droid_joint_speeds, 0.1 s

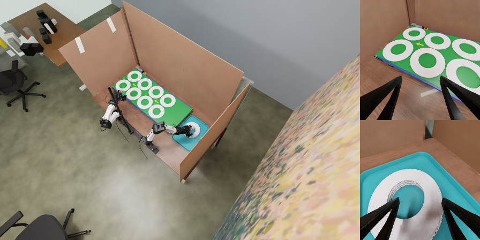R joints -35 116 64 12 -8 -5, 438 -536 76, 70 -36 -62, -47 -88 -1, 80. L joints 28 28 30 -36 1 0, 208 355 213, 75 37 -54, 44 -90 0, 72. Camera -278 -984 2001, 34 30 -89, 66 -75 0

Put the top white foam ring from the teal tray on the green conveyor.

[-0.09, 0.22, 0.13, 0.08, -0.09, -0.07, 0.13, 0.00, 0.00, 0.00, 0.00, 0.00, 0.00, 0.23]
